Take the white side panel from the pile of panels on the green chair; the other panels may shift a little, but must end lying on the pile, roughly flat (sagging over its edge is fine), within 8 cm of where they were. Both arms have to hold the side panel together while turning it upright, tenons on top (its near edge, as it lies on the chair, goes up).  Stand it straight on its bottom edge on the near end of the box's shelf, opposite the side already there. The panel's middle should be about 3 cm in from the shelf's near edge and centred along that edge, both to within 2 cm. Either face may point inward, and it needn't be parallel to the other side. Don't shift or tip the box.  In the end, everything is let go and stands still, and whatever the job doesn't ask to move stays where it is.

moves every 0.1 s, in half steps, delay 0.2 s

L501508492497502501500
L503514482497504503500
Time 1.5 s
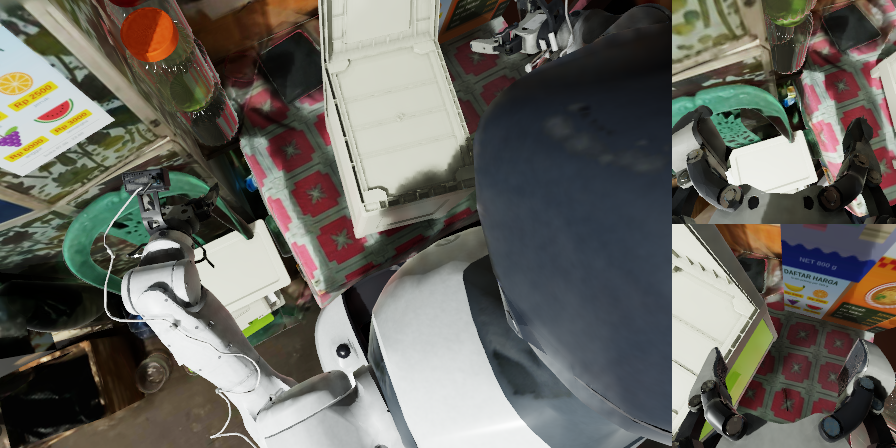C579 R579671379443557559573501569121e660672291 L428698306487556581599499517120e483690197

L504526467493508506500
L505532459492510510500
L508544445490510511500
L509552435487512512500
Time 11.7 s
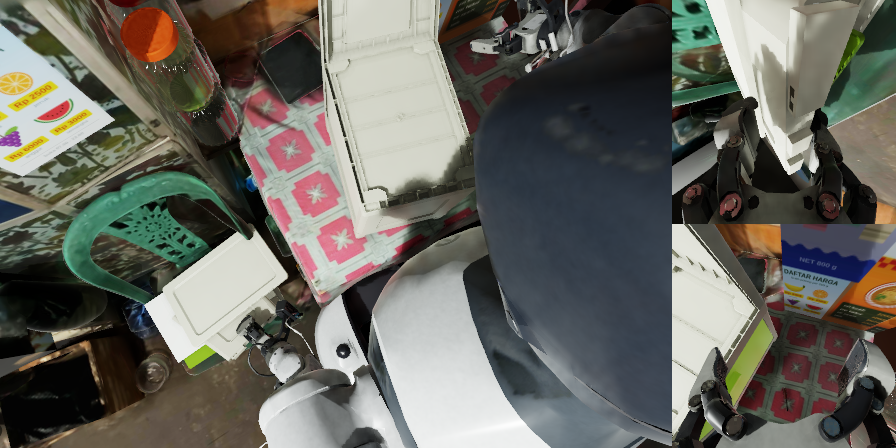C579 R579671379443557559573501569121e660672291 L441798233436564542547576455045e498685176

L488454510509500510493
L490462511509500510491
L488466510509500510494
L490474509508500507494
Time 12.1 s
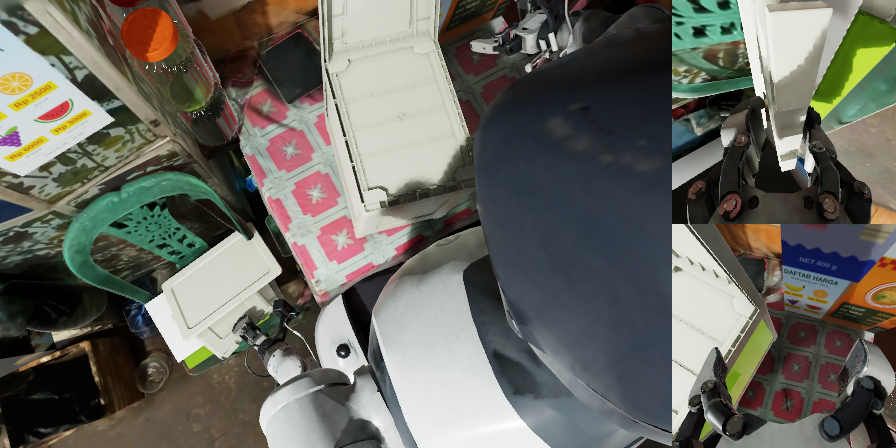C579 R579671379443557559573501569121e660672291 L439788235432557546541582460032e498682172

L493480508506500507500
L496490505503500503471
L497496501501500503472
L499498502502502501474
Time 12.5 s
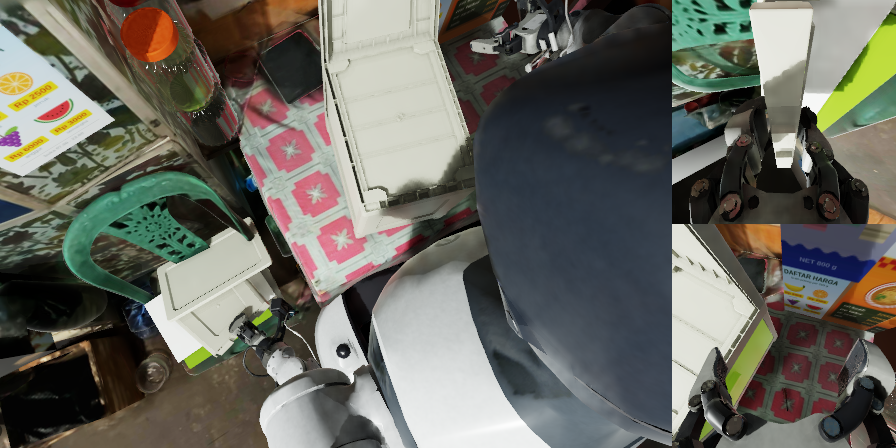C579 R579671379443557559573501569121e660672291 L438785236430553548539584463026e499682171

L499498502502500501474
L499498502500500500474
hold
hold
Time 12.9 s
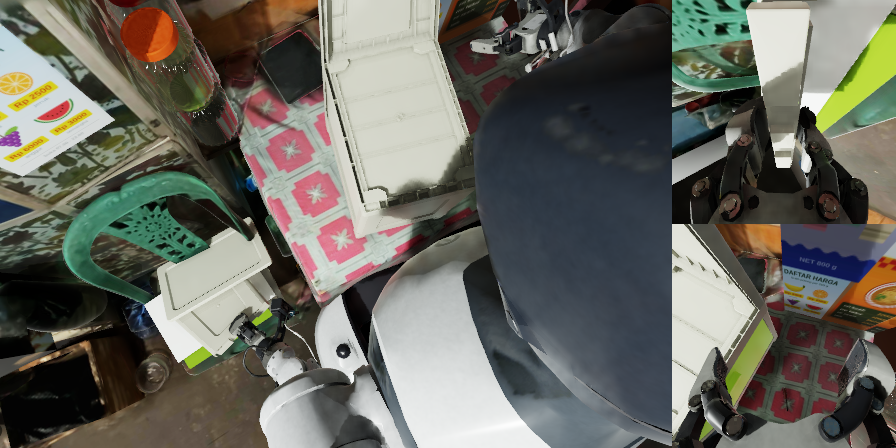C579 R579671379443557559573501569121e660672291 L438785236430553548539584463026e499682171

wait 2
L498496499
L500492500
L501490496
L502486494
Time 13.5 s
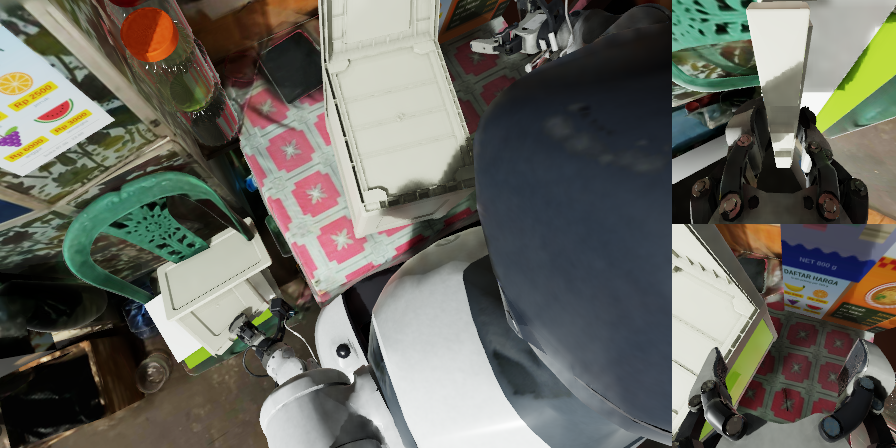C579 R579671379443557559573501569121e660672291 L438784236430553548539584463026e499681170

L507486488500504500490
Re508490501 L510486480
Re511488500 L516488470500508500490
L520490463502510501490
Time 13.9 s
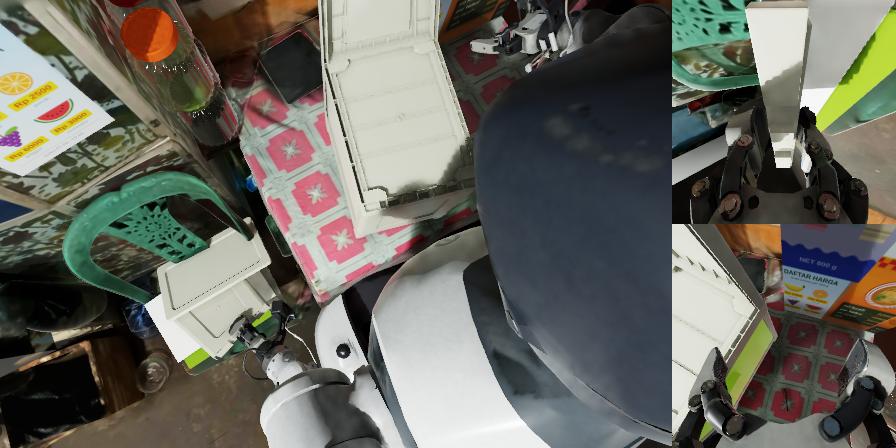C579 R579671379443557559572501569121e660671291 L439782233431553549538584462026e499678167

L527496450500510500490
L532502442498512499490
R494498500504498500500 L536502437498514499490
R487494500507496498500 L537502435498514499490
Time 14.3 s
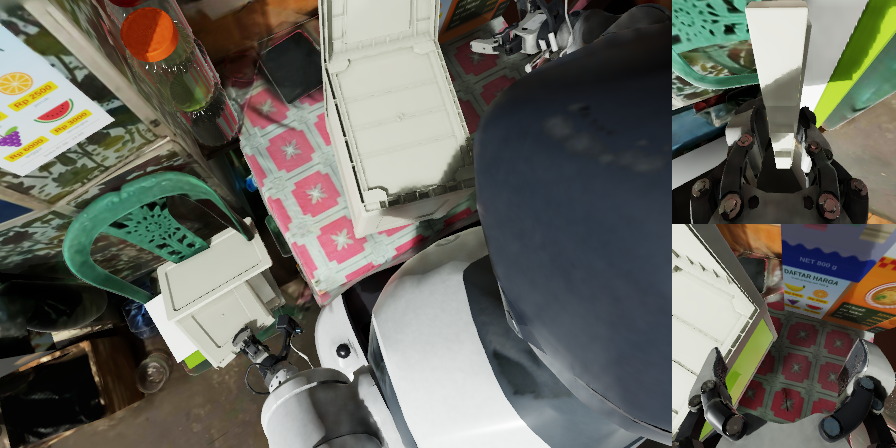C579 R579671379443557559572501569121e661670291 L444780225435552555535585461026e499674162

R478492496512492496500 L534492438500514500490
R470488495518490496500 L530484441499514502490
R460486494524486494492 L523466455503512503490
R454486492526482493492 L516450470507512505490
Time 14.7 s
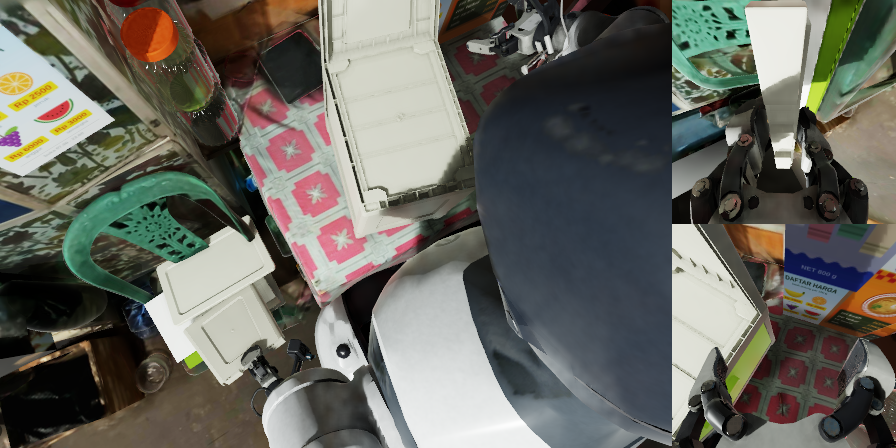C579 R574669379441552562569491572119e661670292 L451776213441550563529586458026e499667155

R447484489528482493491 L503428491511510506490
R445484488531482492495 L496414505512510507490
R441488480531480492493 L486400527517508511490e507448469
R441490476531480492495 L479392539519508511490e512452473
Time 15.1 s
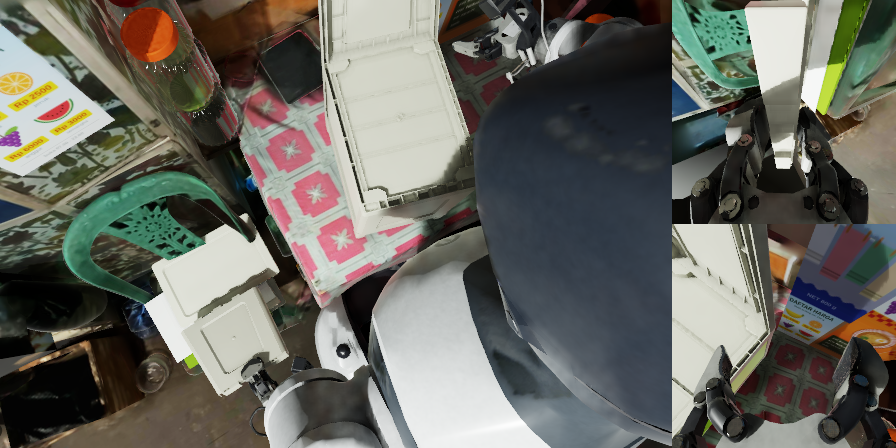C579 R564665377436541565558471576109e661669293 L451761213444541572521591464026e498659149

R439494469531480492493 L477386551520506510490
R438496466531480492495 L477386556519508511490
R436500459531480492493 L481390563518512509490
R436500455531480492495 L483392568517514506490
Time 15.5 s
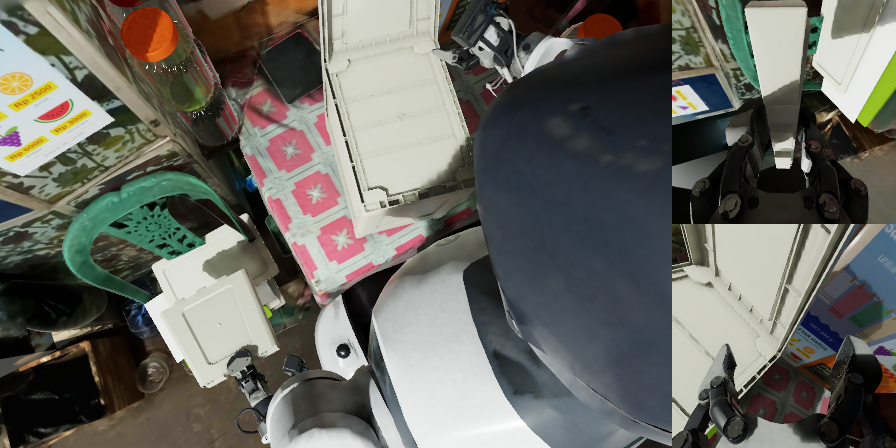C579 R552663372430529565546450573101e660669295 L447738224446526580512597477026e497649145

R436502449531480492493 L489394575515516506490e496468488
R437502447531480492495 L494398579515518506490e501476492
R438502438531480492493 L494398581515518506490
R439500435530480494495 L497400588513520505490
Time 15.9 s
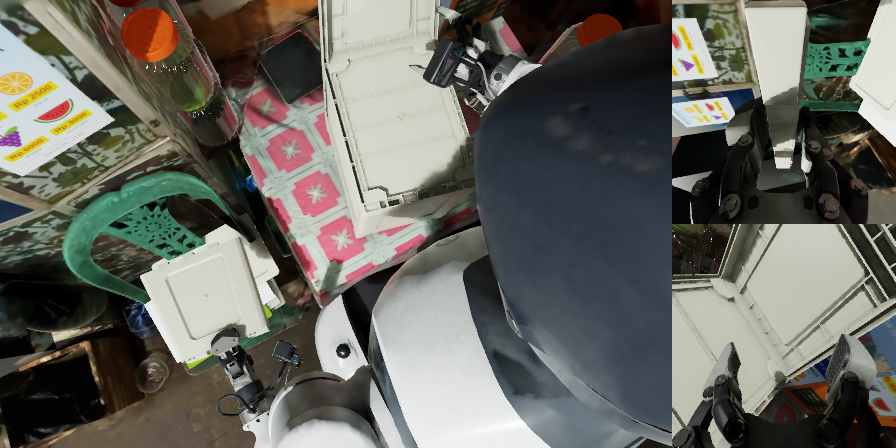C579 R541663364424520561535433565094e659670296 L445719237454516587506599485026e493643143

R439500428530478494493 L501402590511522504490
R440502425531478492495 L503402591512524502490
R442502421531480492493 L512408588510524502490e470496506
R444502420528480493495 L521412587509524503490e476502508
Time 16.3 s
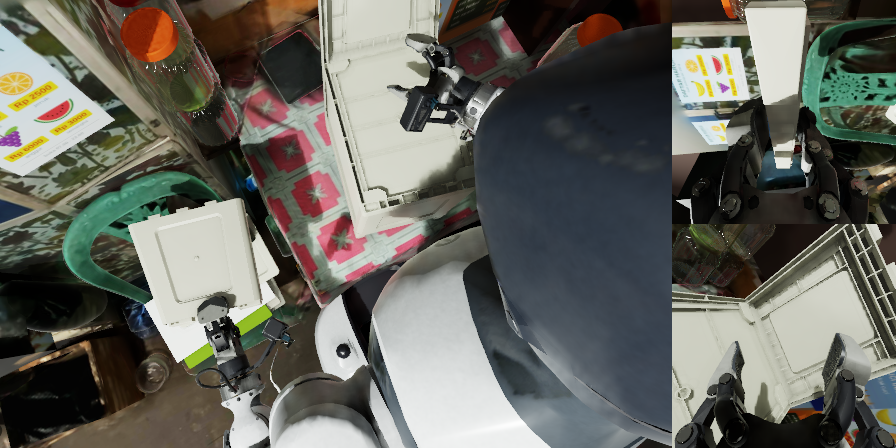C579 R528663349416510553521415549085e655673297 L445697258470507595502600494026e486639143

R448504415528480493493 L531414582509524503490
R451504414531480492495 L542420582508526503490
R455508409531480492493 L558428579506526502490
R459506408530480494495 L570432577504528501490
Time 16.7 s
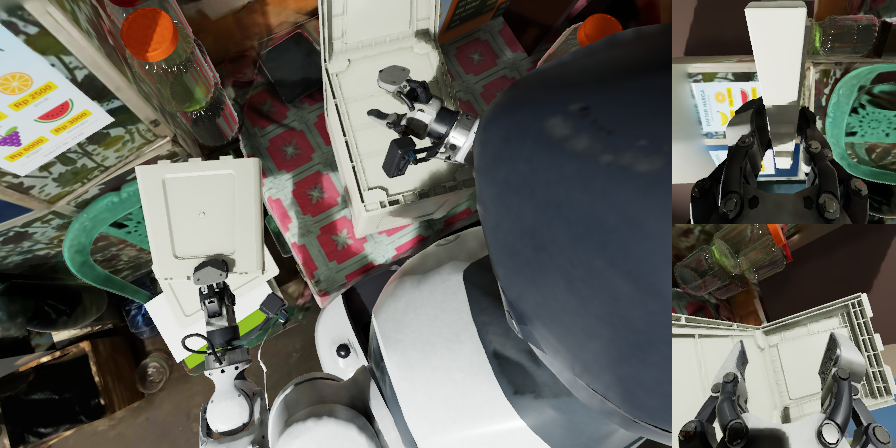C579 R519663335411505544511406532078e652676297 L451683272484502599500600498026e479639145

R463508410526480493494 L574440570503526499490
R466508415526480493500 L574446564503526499490
R471506428524484494495 L563456553503522499490
R477508440519488494500 L552464545502518501490e464518527
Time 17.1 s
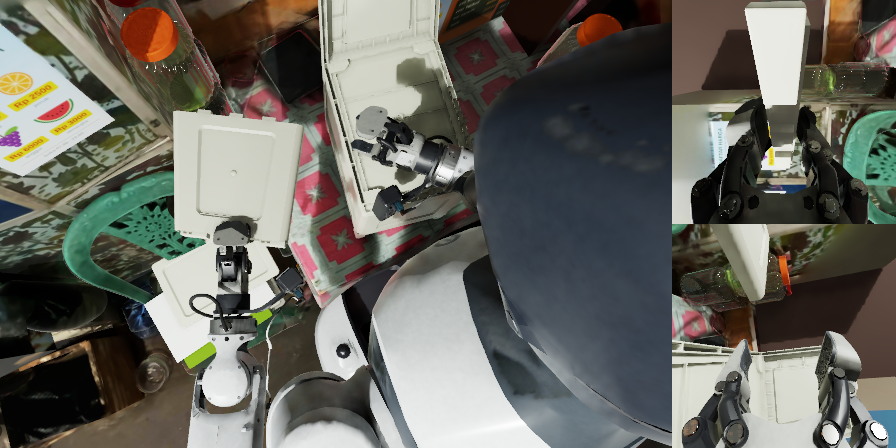C579 R511664318406501533503401511071e648679298 L465671287503501600500600499026e469640149

R483504455512490496500 L537474533502512501490e475516523
R487504465507492498500 L529476526502508501490
R494502481504496500500 L514490514
R497502490 L505496504
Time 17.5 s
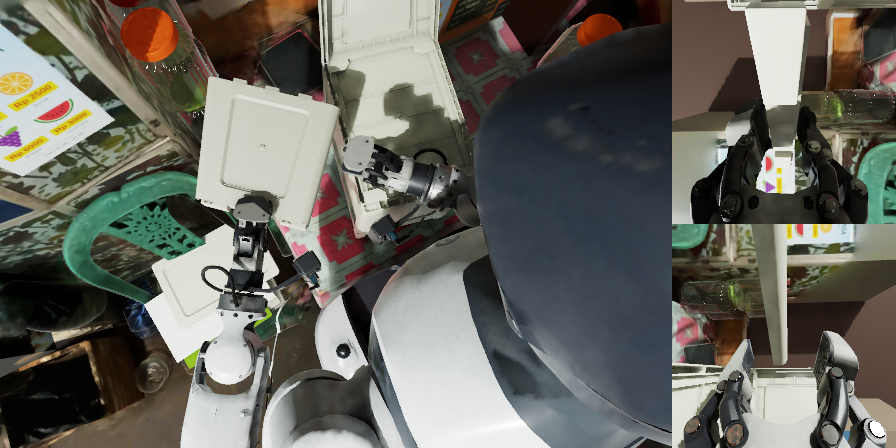C579 R508665309404500527500400501068e645680298 L474666294513500599499600500026e463642154

hold
hold
hold
hold
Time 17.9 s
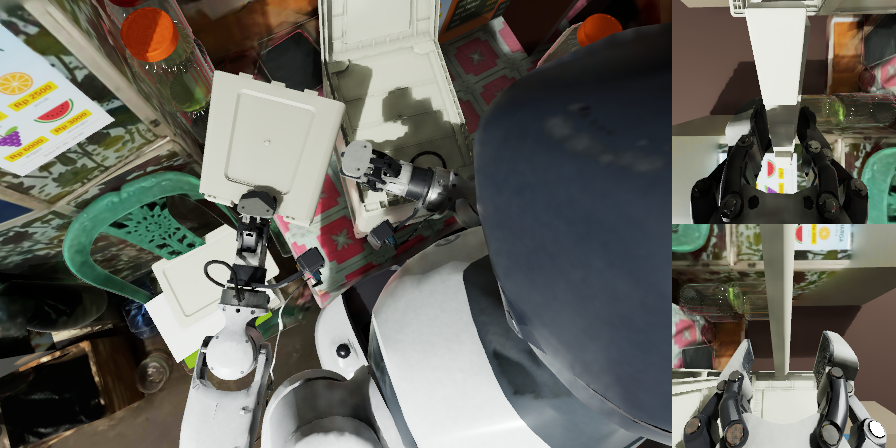C579 R507665308403500526500400500067e644681299 L475665294514500599499600500026e462642155

R491502501500498500495
R483502505500500500495
R471502509500500500490
R462500510500500500492
R459498513500500500489
R459498513500500500492
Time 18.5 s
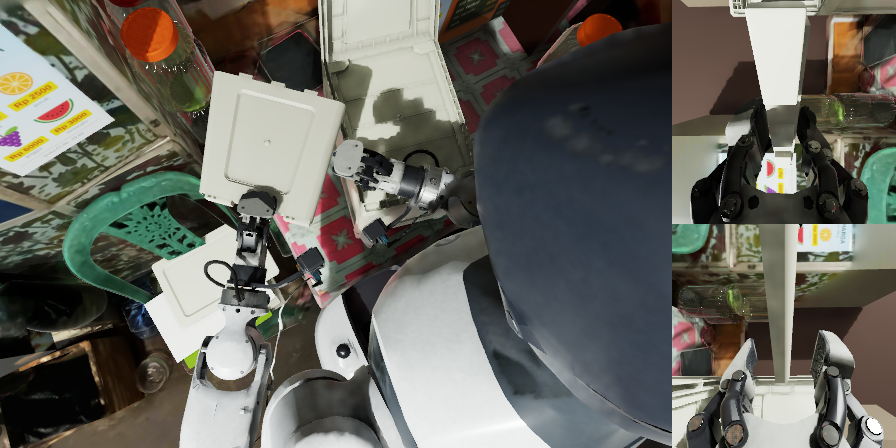C579 R501666309403500526500400500055e638683300 L475665294514500599499600500026e462642155

R467500509500500500492
R475500505
R487500501500498500460
R496500500500500500460
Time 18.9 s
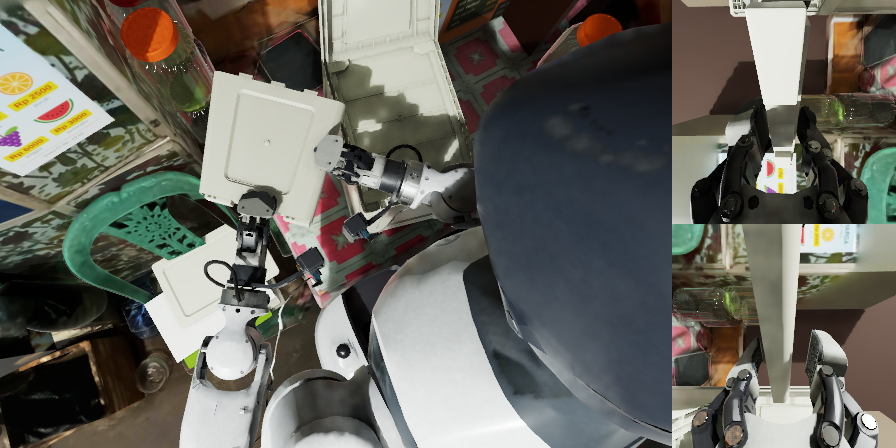C579 R495665311403500526500400500040e632686301 L475665294514500599499600500026e462642155

R500500500500500500467
R500498500500500500475
R500498500500500500475
R500498500500500500475
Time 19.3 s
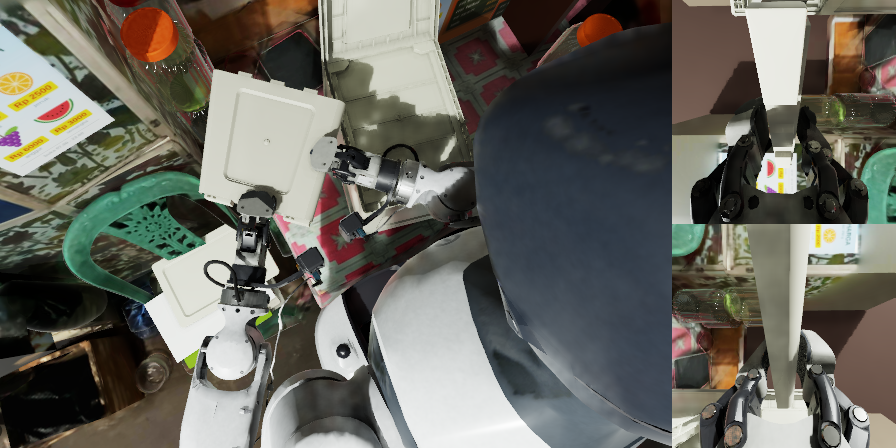C579 R495666311403501526499400501026e631686301 L474665294513500599499600500026e461642155

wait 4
L501500503500500500520
L500500506500500500520
R504496500499498502490 L500496504501504498517
R508496501499496502490 L502496501501506498500
R513494505500492500490 L503492499500510500500
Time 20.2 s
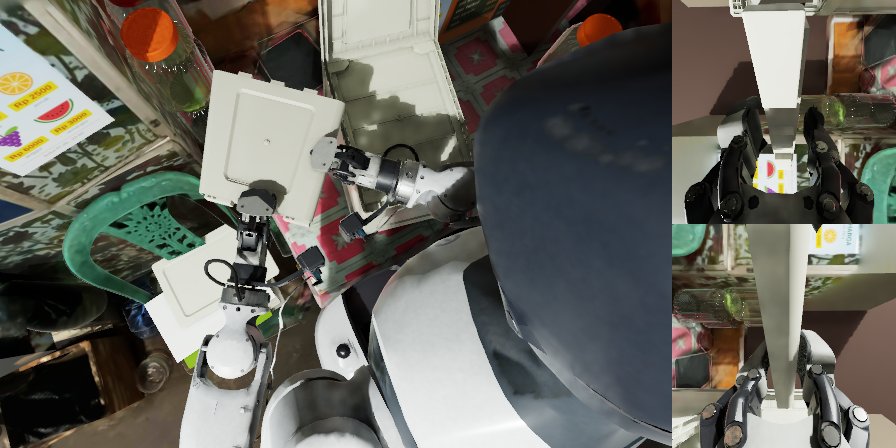C579 R495665311403501525500400501026e632685301 L475665295515500599500600500044e461642155

R516492508500490500490 L505492498500516500500
R523486513502488501490 L505488498500520500500
R526488512502486501490 L504486495500522500500
R527486512502486501490 L505486493501524503500
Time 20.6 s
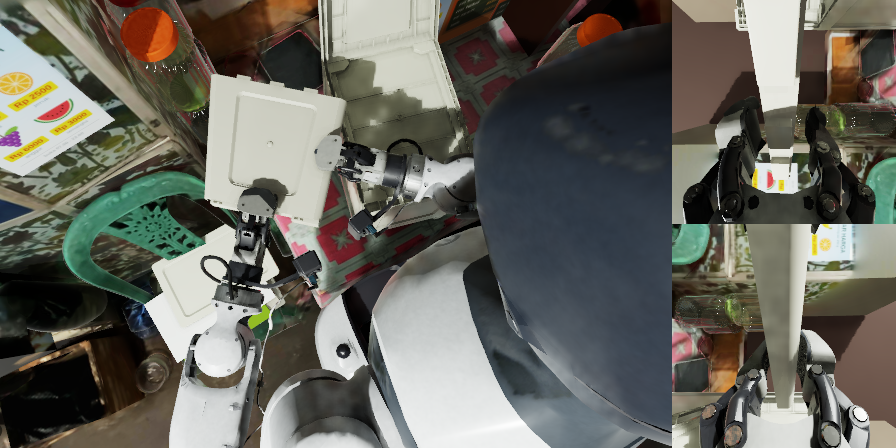C579 R499664311401500515500400501026e637681304 L477663294528500596500600500045e458640157

R527486512503484499490 L505486493502524501500
R527484512503484499490 L507484494500524500500
R527484514502486501490 L508484495502526501500
R527484514502484501490 L510484495502526501500
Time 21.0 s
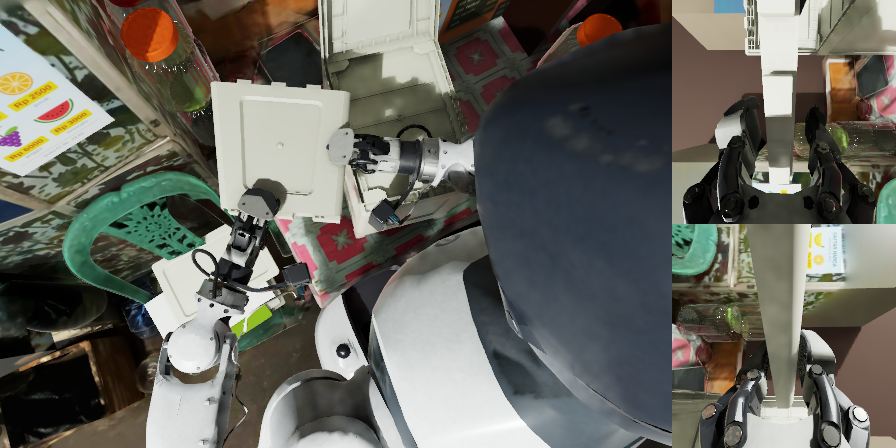C579 R503661312400501504499400501026e643676307 L479661292543500590500600500045e455638159

R526488516503484499490 L511484498499524502500
R523488517503486499490 L513482499501524503500
R522486515500486500490 L513482499502524501500
R520488514500488500490 L511486500500522500500
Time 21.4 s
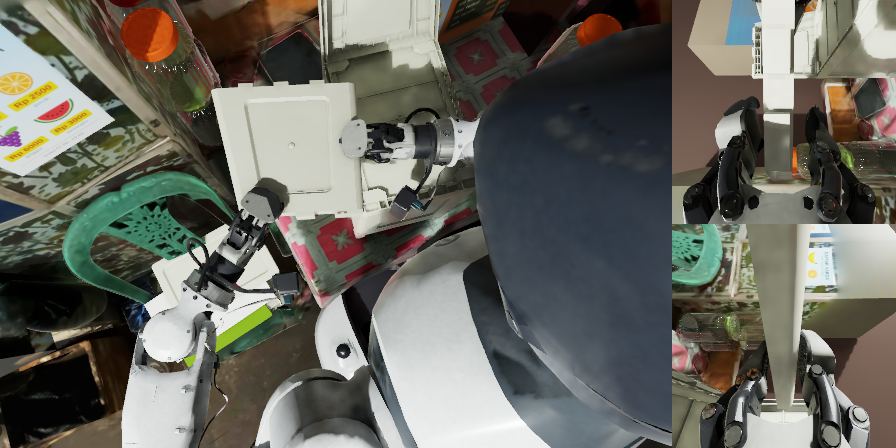C579 R508658313400501491499400501026e649669309 L482658291560501580500600500045e450635163

R516492514502492501490 L511490500500518500500
R513494511502494501490 L506492500502512501500
R510496508500496500490 L504492500502510501500
R505498508 L502494501501506498460
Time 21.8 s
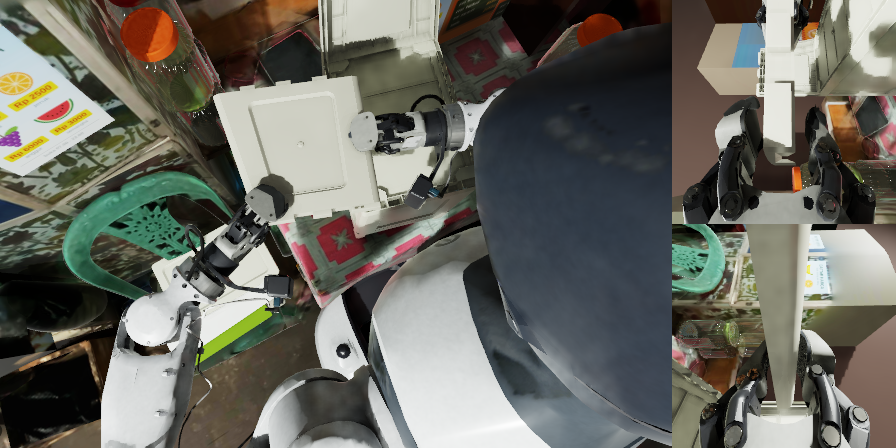C579 R512656315401500483500400500026e651666310 L485656290570501571499600500045e444632168

R502498507 L499498502501500498460
R500500504 L499500502500500500468
R500500504 L500500500500500500475
R500500504 L500500500500500500475
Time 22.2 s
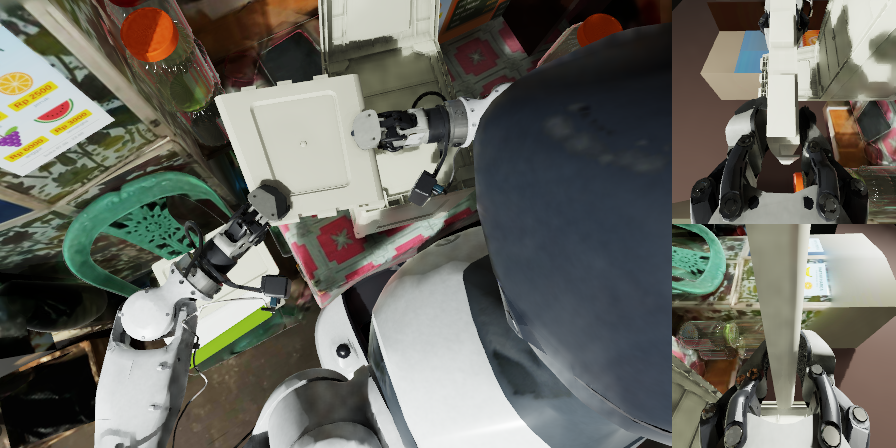C579 R512656315402500482499400500026e651665310 L485655291571500570500600500026e443631170

R500500504 L500500500500500500474
R505498504496500499490 L504496500496500499490
R508498503492500499490 L506492500492500499490
R512496502486500497490 L511486500486500497490
R515496501482500496490 L514484497482498496490
R519496501476500495490 L518480498476498495490
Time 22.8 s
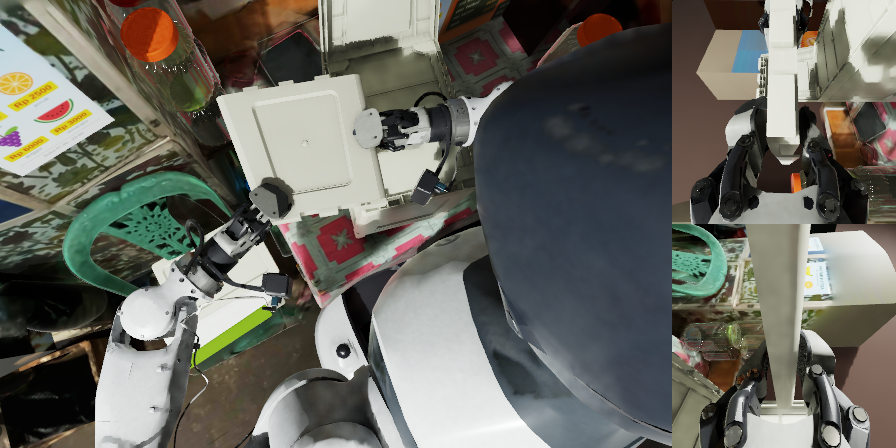C579 R513656315402501482498400507026e653664310 L486654291571504570501600494026e444632169

R523496500470500493490 L522476499470498493490
R526494499469500493490 L525472501468498495490
R528494500466500494490 L526470503466498494490
R528494500466500494490 L526468505466500494490
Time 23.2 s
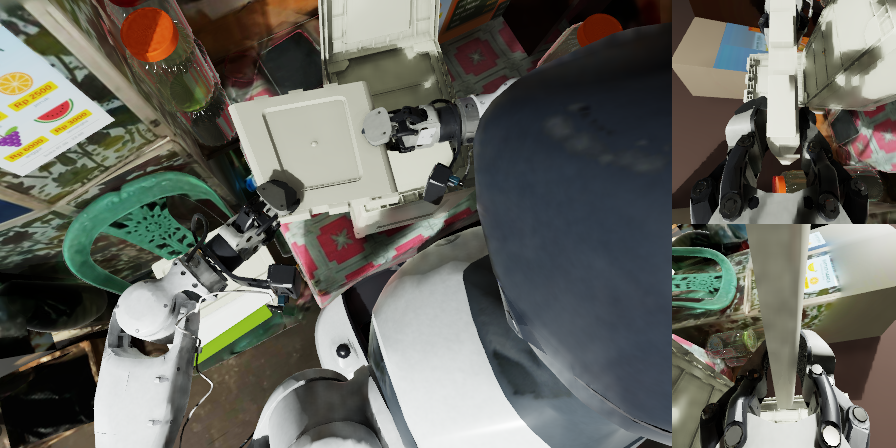C579 R518655314402501481493405531026e657661308 L492649291571517568507595469026e445632168

R528494500465498491490 L525470507466500494490
R530496500465498491490 L527470508465500496490
R530496500467500492490 L526470510467500496490
R529498498467500492490 L526472512467500496490
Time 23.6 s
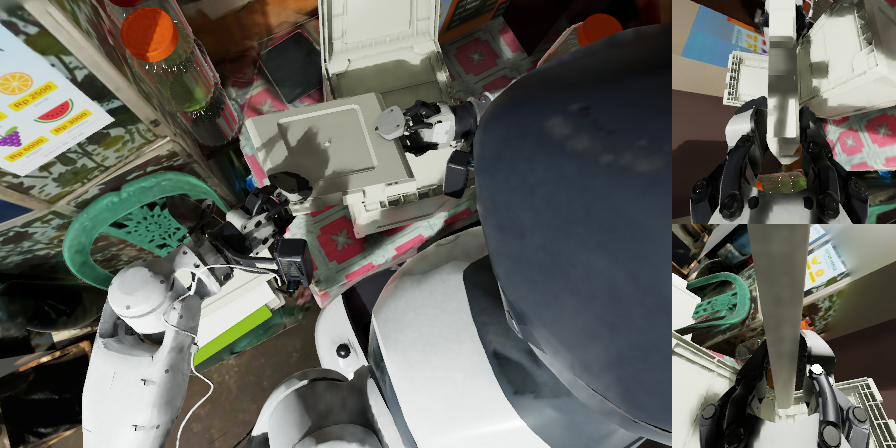C579 R524653314402501479488417555026e662655306 L497643292572530563513583445026e441627174

R529500498465498491490 L525474513465500496490
R529500498465498491490 L524476515465500496490
R529500498465498491490 L524478515465500496490
R529500498465498491490 L524480515465500496490
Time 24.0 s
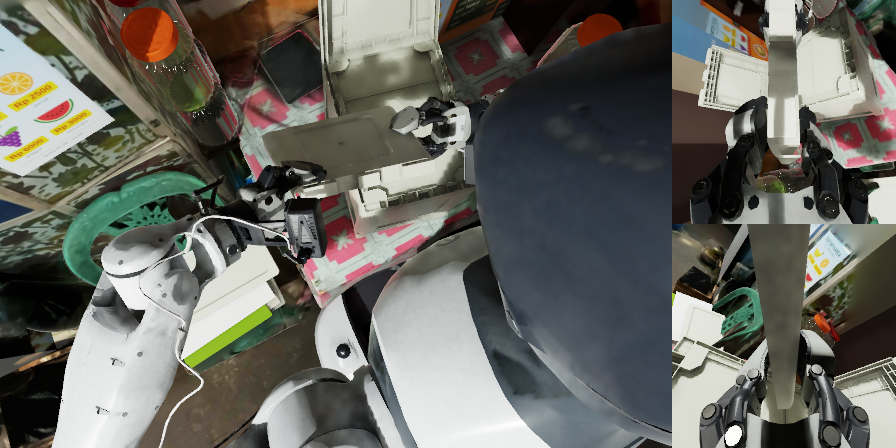C579 R530652314402501479483436575026e667647304 L502638295573541554518564426026e436617184

R529500496465498491490 L523480517465500496490
R529500496465498491490 L523482519465500496490
R529500496465498491490 L523484519465500496490
R529500496463498491490 L522486521464500493490
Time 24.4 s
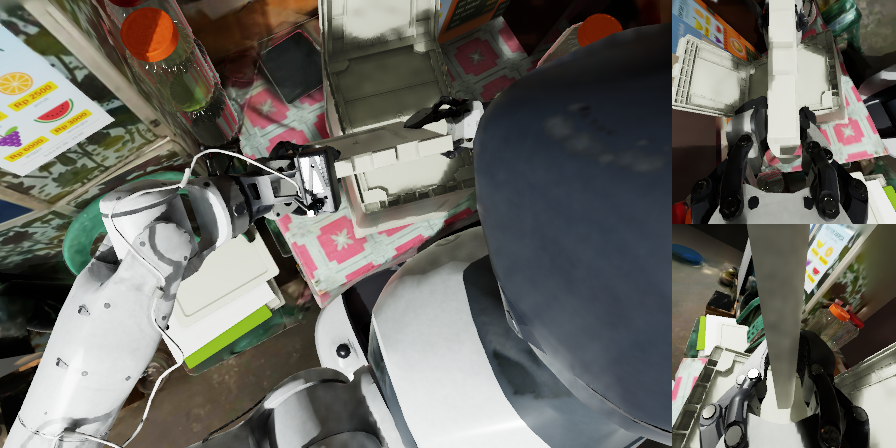C579 R535652314403500478480455587026e670638303 L507634298575549544521545413026e434605195

R529502496463498491490 L522488521464500493490e521420563
R527502495467498492490 L520490520467500496490e527424559
R525502495469498493490 L518492520469500497490
R521504495473498492490 L515496516474500497490
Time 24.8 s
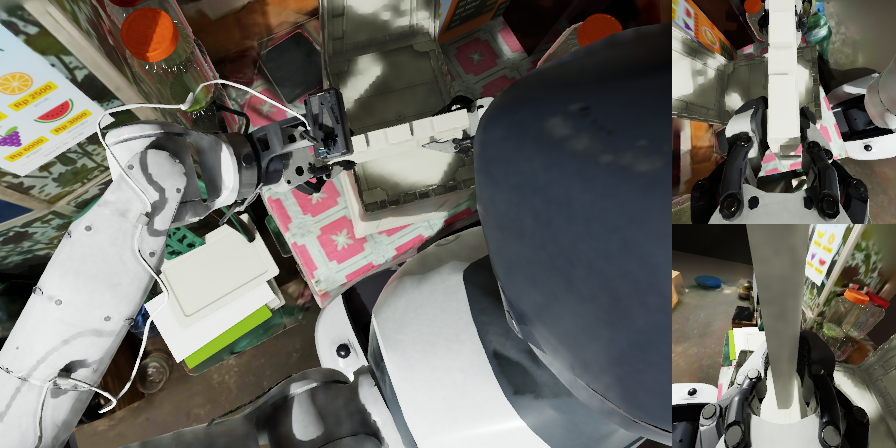C579 R541651313403499477477483596026e672625301 L512631302578555529523517404026e437590209

R518504496477498494490 L512498513478500496490
R515504495484498496490 L509500510485500499490
R510504495488498498490 L508500507489500500490
R506502496492498497490 L503500503494500500490
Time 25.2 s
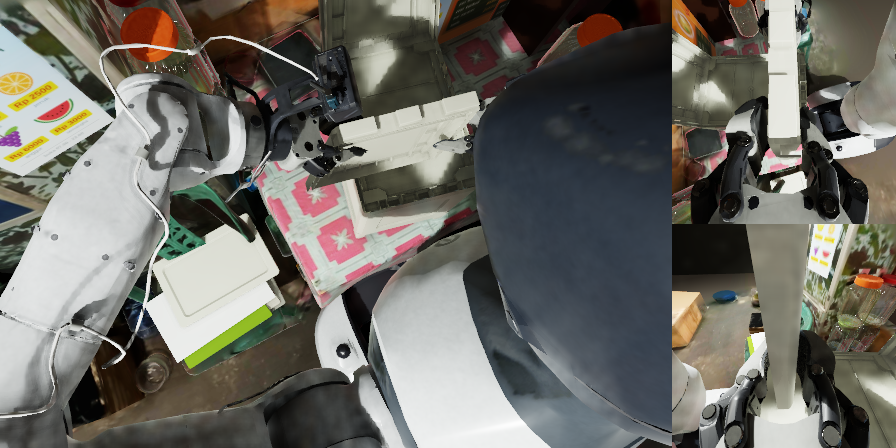C579 R544650313403499476476497597026e673620300 L514631305580556521524503403026e441583215

R503502497 Le497504503
R501502496
R501502496
R501502496
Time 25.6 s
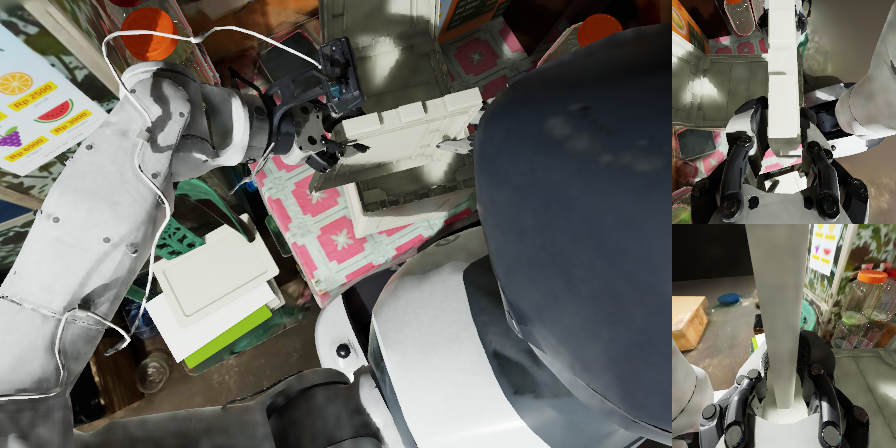C579 R545651313403499476476500597026e673618300 L515631305580556520524500403026e442582217

R501502496
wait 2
R501502498500500500540
R501502498500500500540
R500502500500500500538
R499500502500500500518 L502496501
